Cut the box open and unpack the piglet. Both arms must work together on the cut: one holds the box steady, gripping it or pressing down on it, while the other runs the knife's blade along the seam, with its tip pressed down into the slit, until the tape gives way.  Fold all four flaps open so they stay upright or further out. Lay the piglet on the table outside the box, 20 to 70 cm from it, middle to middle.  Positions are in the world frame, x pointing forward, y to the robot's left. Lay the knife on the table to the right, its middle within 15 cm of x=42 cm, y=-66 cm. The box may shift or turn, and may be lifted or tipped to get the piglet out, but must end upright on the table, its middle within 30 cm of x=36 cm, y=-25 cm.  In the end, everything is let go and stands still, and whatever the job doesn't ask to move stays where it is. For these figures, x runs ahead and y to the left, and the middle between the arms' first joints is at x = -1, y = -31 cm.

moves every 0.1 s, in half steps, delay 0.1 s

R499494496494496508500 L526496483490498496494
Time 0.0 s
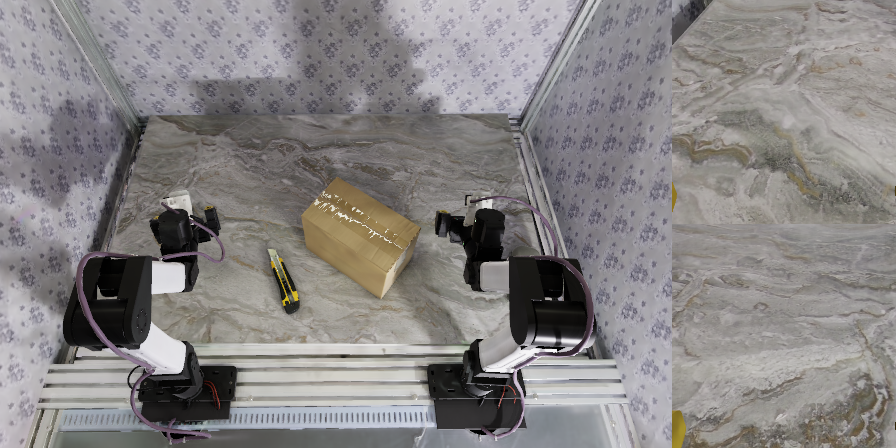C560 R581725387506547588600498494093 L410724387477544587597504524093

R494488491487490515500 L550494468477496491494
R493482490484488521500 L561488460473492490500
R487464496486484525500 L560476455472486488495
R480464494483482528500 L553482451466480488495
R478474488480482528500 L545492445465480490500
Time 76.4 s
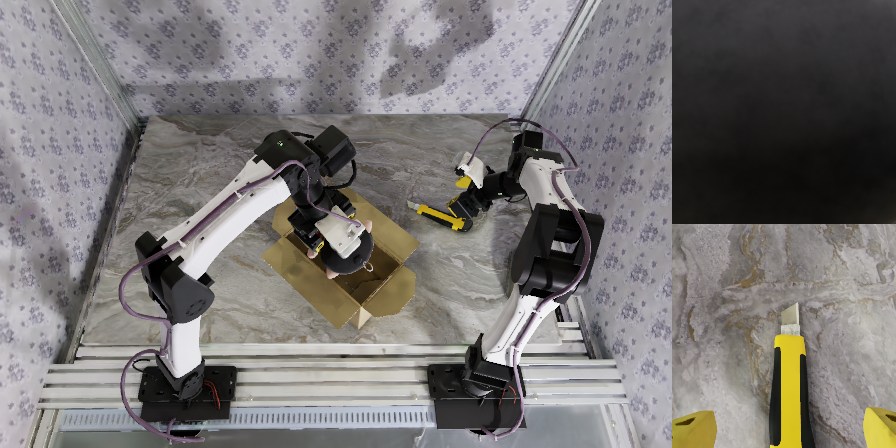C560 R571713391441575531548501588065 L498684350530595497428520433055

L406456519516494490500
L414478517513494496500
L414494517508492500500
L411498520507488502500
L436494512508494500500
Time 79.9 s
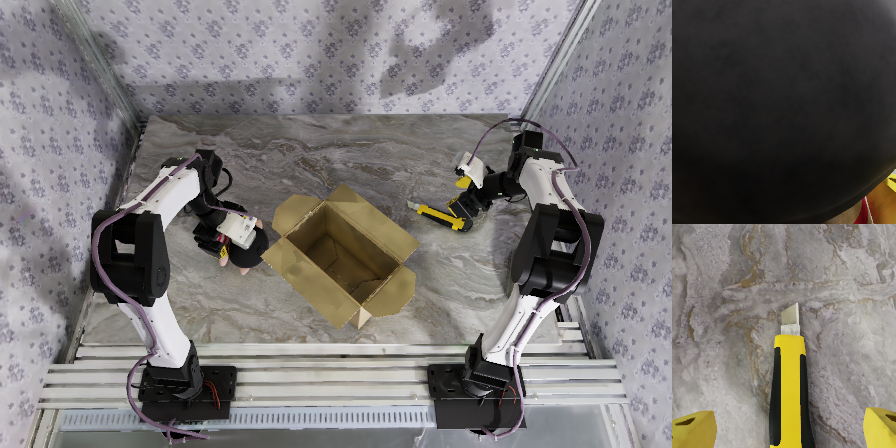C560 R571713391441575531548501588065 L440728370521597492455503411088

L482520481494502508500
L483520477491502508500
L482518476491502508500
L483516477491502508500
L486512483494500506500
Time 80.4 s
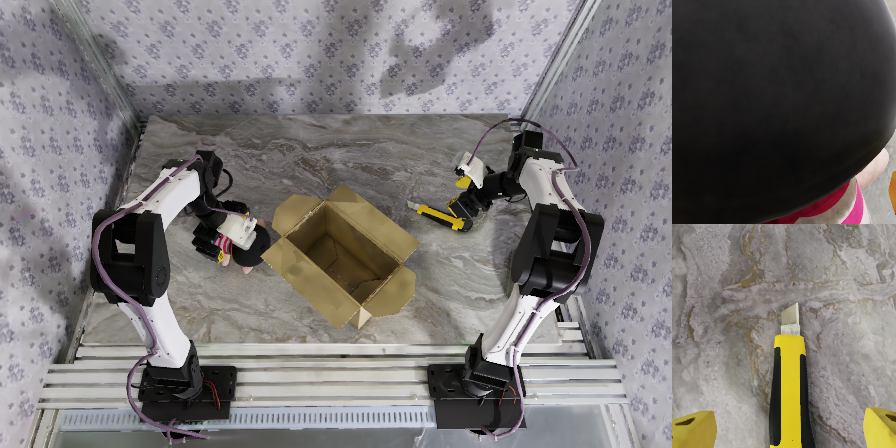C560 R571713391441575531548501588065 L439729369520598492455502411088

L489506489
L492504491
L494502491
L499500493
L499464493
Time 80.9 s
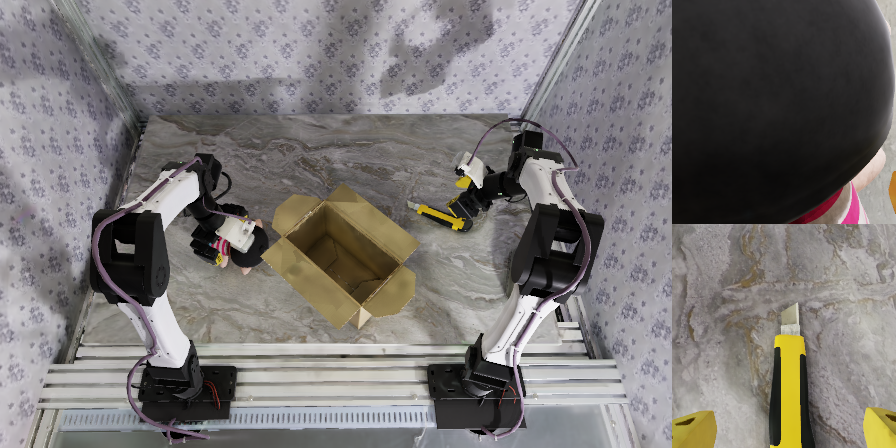C560 R571713391441575531548501588065 L438730368519598491455501411088

L500426494
L500390494
L504364499
L506352497
L506350489
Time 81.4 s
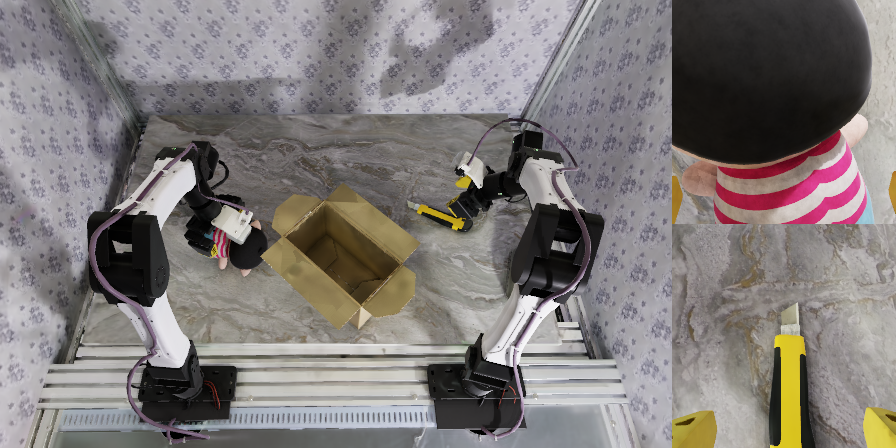C560 R571713391441575531548501588065 L437717370517598490455499411088

L506386480
L505426476
L505458473
L504464484
L507466493
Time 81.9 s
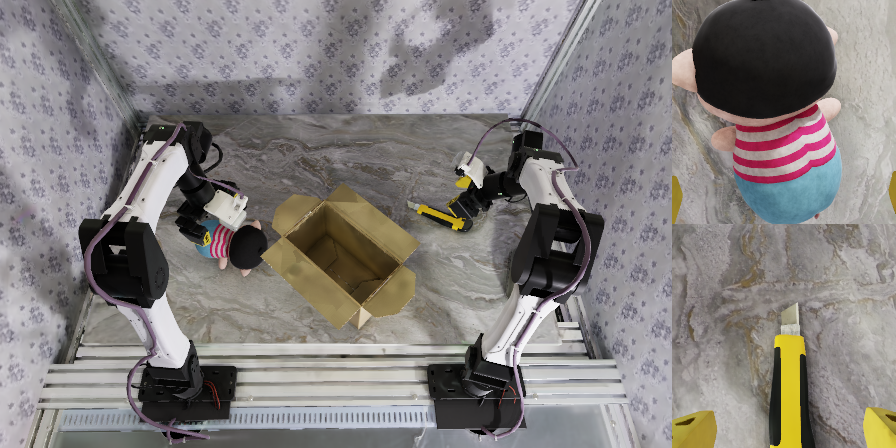C560 R571713391441575531548501588065 L437707368516598488455496411088

L507466496504500496500
L507468499507500496500
L507474502507500496500
L507484499
L507496502
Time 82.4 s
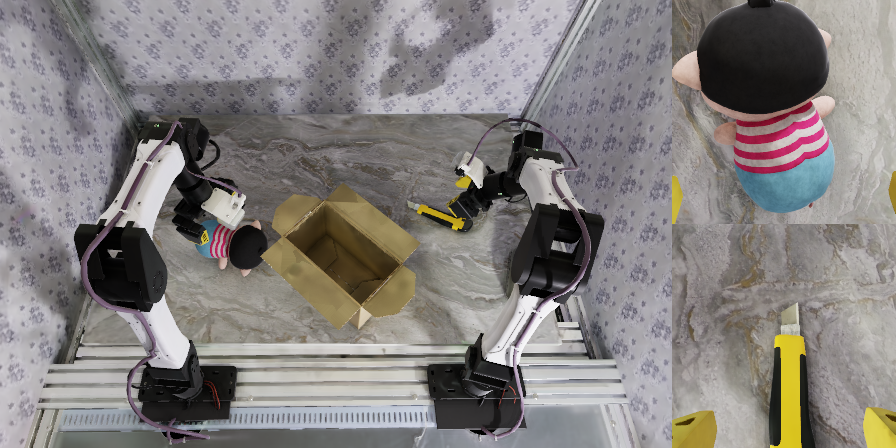C560 R571713391441575531548501588065 L437703367517598490455498411088

L507502502
L506504503
L506504503
L506504503
L503504503
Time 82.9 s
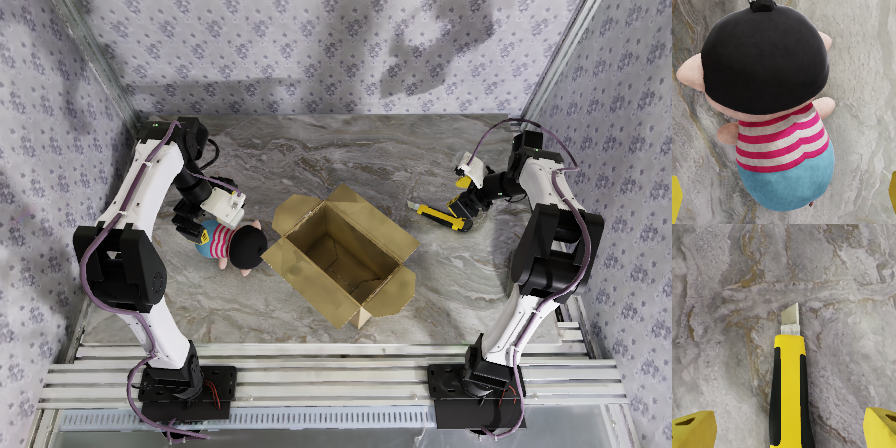C560 R571713391441575531548501588065 L437702367518598490455499411088

L503504503
L501504504
L500504503
L500504503
L500504503
L500504503
L500504503
L500504503
L500504503
L500504503
L500504503
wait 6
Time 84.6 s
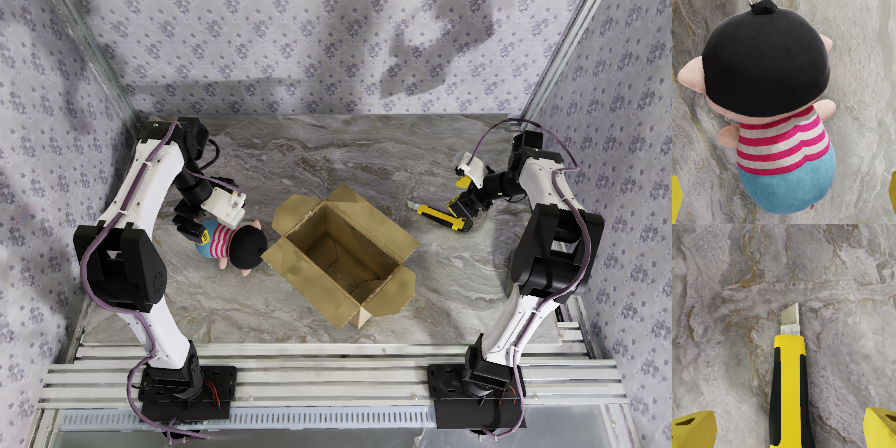C560 R571713391441575531548501588065 L438703367518598490455499411088

hold
hold
hold
hold
hold
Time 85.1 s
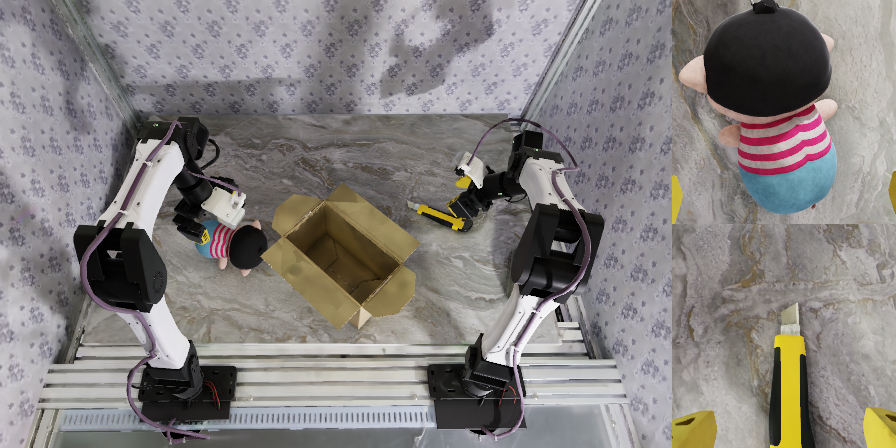C560 R571713391441575531548501588065 L438703367518598490455499411088

done
